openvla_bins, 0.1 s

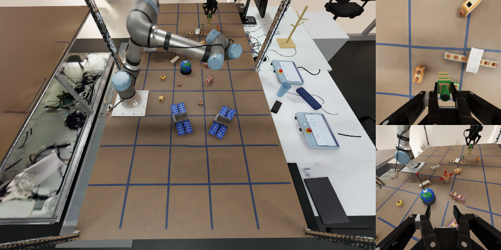R 149 -482 1129, -34 -29 89, 93 -23 28, 56. L 213 -1073 1579, 1 49 87, -100 8 -3, 31. Camera 991, -1 -49 -87

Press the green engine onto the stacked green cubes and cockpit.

128 128 128 128 128 128 162 122 122 131 128 129 130 1
